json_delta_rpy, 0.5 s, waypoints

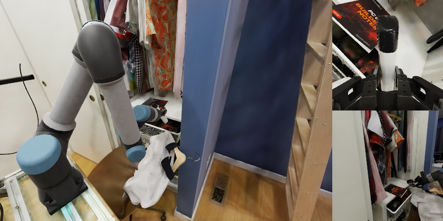R 579 25 60, 74 31 -60, 66 -50 56, 25. Camera 24 -549 636, 60 57 -56, 68 -73 -1

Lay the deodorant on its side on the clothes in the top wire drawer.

{"arm": {"position": {"x": -25.9, "y": 5.7, "z": -41.9}, "rotation": {"roll": -34.1, "pitch": -7.0, "yaw": 3.9}, "grip": 0.00}}
